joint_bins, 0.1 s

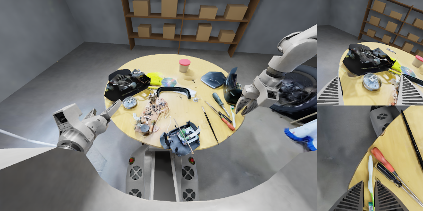R joints 62 -77 -153 -99 -24 50 53, 257 -412 73, 0 0 -100, 30 95 0, 22. L joints 142 -17 -9 -168 -18 32 -10, 213 252 175, 93 -1 -38, 12 -94 33, 119. Base. Head 0 50. Camera -115 23 572, 64 0 -77, 0 -100 0

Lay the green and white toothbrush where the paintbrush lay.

125 129 128 128 125 126 124 50 128 128 128 128 128 128 128 253 128 128 128 128 128
